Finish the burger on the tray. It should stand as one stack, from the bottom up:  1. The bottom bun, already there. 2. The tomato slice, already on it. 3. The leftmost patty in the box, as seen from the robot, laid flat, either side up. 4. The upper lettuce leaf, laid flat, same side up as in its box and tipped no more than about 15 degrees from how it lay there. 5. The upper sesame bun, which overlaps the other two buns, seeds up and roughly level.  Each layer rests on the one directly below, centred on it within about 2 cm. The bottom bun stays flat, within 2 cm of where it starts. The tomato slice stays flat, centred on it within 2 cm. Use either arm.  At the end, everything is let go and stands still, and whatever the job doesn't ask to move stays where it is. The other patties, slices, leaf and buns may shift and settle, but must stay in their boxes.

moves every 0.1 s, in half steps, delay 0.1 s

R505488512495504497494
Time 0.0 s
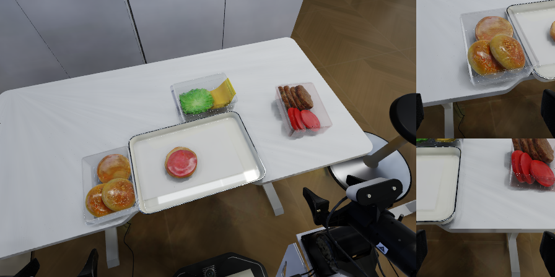C559 R566621294477556579596501527100 L436624258486559580599502516100

R510474523489506493494
R513454551481510487487
R517442575476514481489
R514446588478516480483
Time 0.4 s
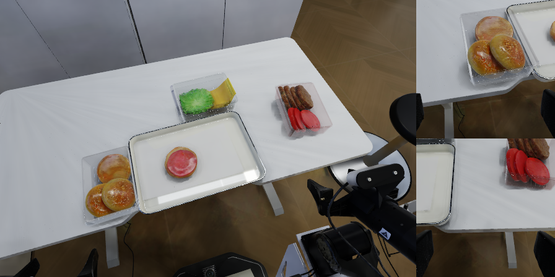C559 R568616299483566573597499523084 L436624258486559580599502516100

R509456591482514481488
R505464590484512481495
R500472593486508482489
R494480594488506482489
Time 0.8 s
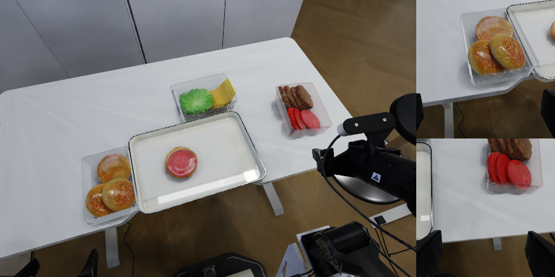C559 R569610313496576565598492516067 L436624258486559580599502516100

R493484595491508481495
R490492594491508481491
R487498596492506481491
R485504595492504481495
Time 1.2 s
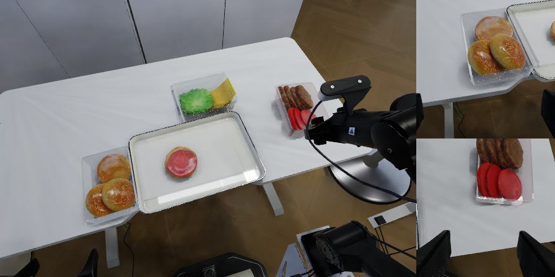C559 R567609328507581558598482513054 L436624258486559580599502516100

R489502565497502487500
R487508565497502487491
R484514570495502486492
R480520584496502484500
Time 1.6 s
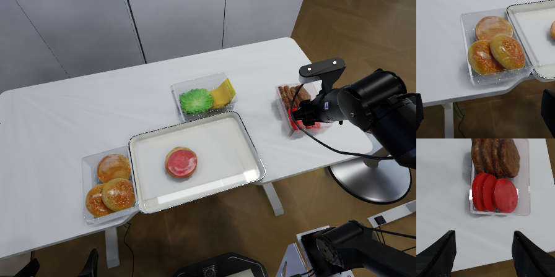C559 R565612339514583553596475512046 L436624258486559580599502516100

R486514562499502489500
R484518560499500487491
R480524567497500487491
R477534579496500484500
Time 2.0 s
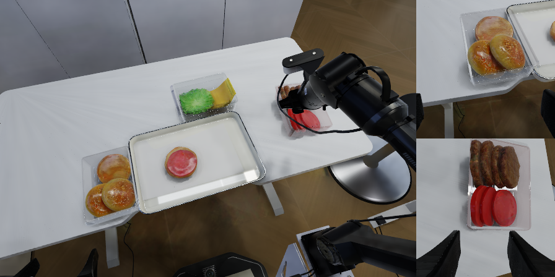C559 R562616349521584550594469512038 L436624258486559580599502516100

R483524558499500487500
R484528554499500487491
R483536558498500485491
R483542564498500483495
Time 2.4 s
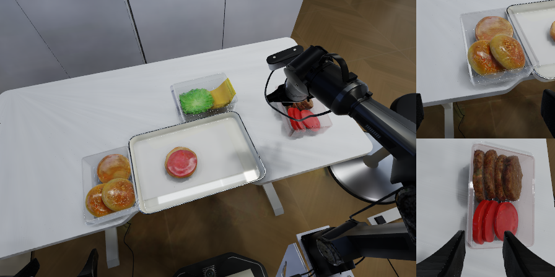C559 R560622358527584547592463513029 L436624258486559580599502516100

R487534550497498487500
R493530542500498492500
R497526536
R499524535
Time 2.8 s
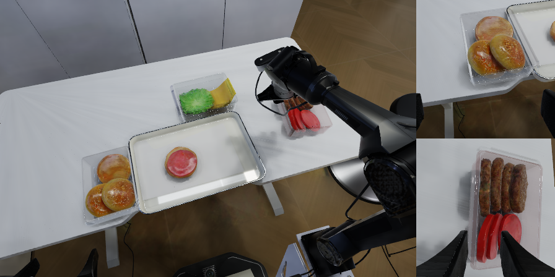C559 R558628364532584545590458515028 L436624258486559580599502516100

R504522532
R505518528
R504512524
R505512520
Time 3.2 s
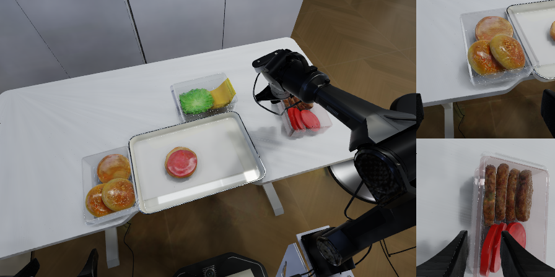C559 R558632367532584545590458515028 L436624258486559580599502516100

R507512520
R509512519
R510514517
R507510514
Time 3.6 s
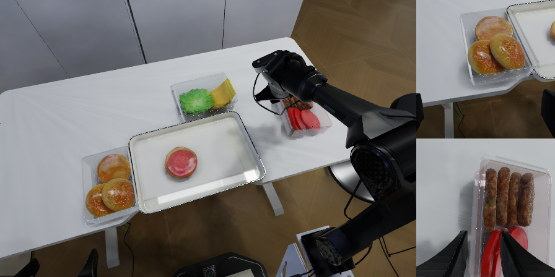C559 R558634369531583545590458515028 L436624258486559580599502516100

R506508510
R506506508
R507504506
R507504506
R505504505
R505504505
R505504505
R505504505
R505504505
R505504505
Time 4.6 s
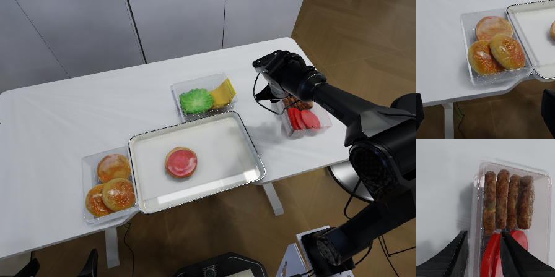C559 R559634370532583546590458514028 L436624258486559580599502516100

R503504503
hold
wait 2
R508516510500502500500
R513528520501506498500
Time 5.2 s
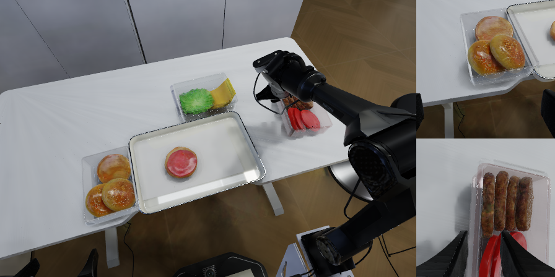C559 R559635370532583546589458514028 L436624258486559580599502516100

R516534525501508498500
R516534527501508498500
R512526524
R511518521
